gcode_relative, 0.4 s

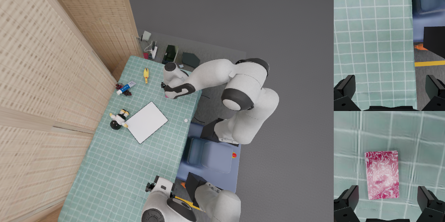R 510 -393 72, -2 -1 -100, -99 -14 2, 72. L 322 247 296, -3 -1 -100, -100 2 3, 85. Camera 368 44 1076, 10 -25 -96, -93 -36 0

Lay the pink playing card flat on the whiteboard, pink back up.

T1 G91 G1 X1.0 Y-0.4 Z-12.0 A0.0 B0.1 C0.2 S71.6
